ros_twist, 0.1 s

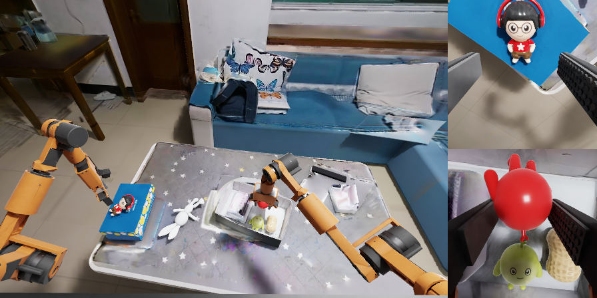R 535 -153 59, 25 -8 -97, -31 -95 0, 49. L 487 440 204, 2 -2 -100, -82 -58 0, 71. Base. Camera 58 1 879, 71 1 -71, 1 -100 -1

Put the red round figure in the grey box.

right_twist: {linear: {x: -0.012, y: 0.000, z: -0.096}, angular: {x: 0.00, y: 0.00, z: 0.00}}
right_gripper: {position: 0.042}
left_twist: {linear: {x: 0.000, y: 0.000, z: 0.000}, angular: {x: 0.00, y: 0.00, z: 0.00}}
left_gripper: {position: 0.073}
cmd_vel: {linear: {x: 0.000, y: 0.000}, angular: {z: 0.00}}
